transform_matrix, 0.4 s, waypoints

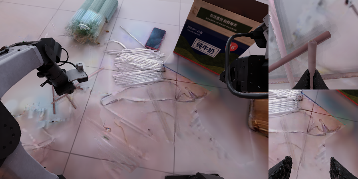R 276 -255 298, 47 3 -88, -1 -100 -4, 48. L 371 265 30, -4 0 -100, -85 -53 3, 6. Camera 119 -1 570, 43 -3 -90, -3 -100 2
right matrix: 0.884 -0.005 0.467 0.276 -0.024 -0.999 0.034 -0.255 0.466 -0.042 -0.884 0.298; gripper: 0.048
left matrix: 0.532 -0.846 -0.037 0.371 -0.846 -0.533 -0.004 0.265 -0.016 0.033 -0.999 0.030; gripper: 0.006

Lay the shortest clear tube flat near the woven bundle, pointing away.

right matrix: 0.917 -0.049 0.397 0.284 -0.168 -0.948 0.269 -0.201 0.363 -0.313 -0.878 0.257; gripper: 0.040
left matrix: 0.673 -0.739 -0.021 0.373 -0.730 -0.660 -0.177 0.206 0.117 0.135 -0.984 0.138; gripper: 0.001
